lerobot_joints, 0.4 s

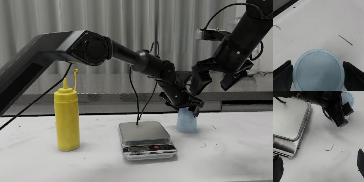R joints 24 55 -41 -1 43 2, 238 -188 187, 52 23 -82, 42 -91 1, 98. L joints -48 139 -117 0 26 -1, 425 -188 66, 48 -52 -70, -74 -67 -1, 61. Camera -285 19 291, 98 -4 -21, -4 -100 0
{"right_j1.pos": 24.5, "right_j2.pos": 55.5, "right_j3.pos": -41.4, "right_j4.pos": -1.3, "right_j5.pos": 42.8, "right_j6.pos": 2.0, "right_grip.pos": 99, "left_j1.pos": -47.6, "left_j2.pos": 139.2, "left_j3.pos": -117.1, "left_j4.pos": -0.1, "left_j5.pos": 25.7, "left_j6.pos": -1.1, "left_grip.pos": 62}

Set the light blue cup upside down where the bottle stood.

{"right_j1.pos": 24.5, "right_j2.pos": 55.6, "right_j3.pos": -41.4, "right_j4.pos": -1.3, "right_j5.pos": 42.8, "right_j6.pos": 2.1, "right_grip.pos": 100, "left_j1.pos": -47.5, "left_j2.pos": 139.2, "left_j3.pos": -117.3, "left_j4.pos": -0.7, "left_j5.pos": 25.5, "left_j6.pos": -0.7, "left_grip.pos": 100}
